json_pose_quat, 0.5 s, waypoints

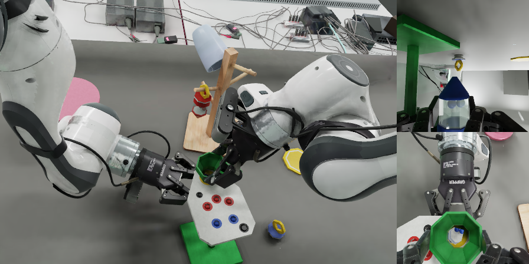R 267 30 203, 13 40 -91, 94 -33 -1, 68. L 266 39 114, -32 -92 -24, 95 -32 -3, 40. Camera -116 197 787, 63 -19 -75, -13 -98 14
{"right": {"position": [0.267, 0.030, 0.203], "rotation": [0.129, -0.796, -0.565, -0.174], "gripper": 0.068}, "left": {"position": [0.266, 0.039, 0.114], "rotation": [0.348, 0.636, 0.465, -0.508], "gripper": 0.040}}

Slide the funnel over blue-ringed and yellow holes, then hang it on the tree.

{"right": {"position": [0.273, 0.029, 0.240], "rotation": [0.112, -0.782, -0.588, -0.177], "gripper": 0.028}, "left": {"gripper": 0.001}}
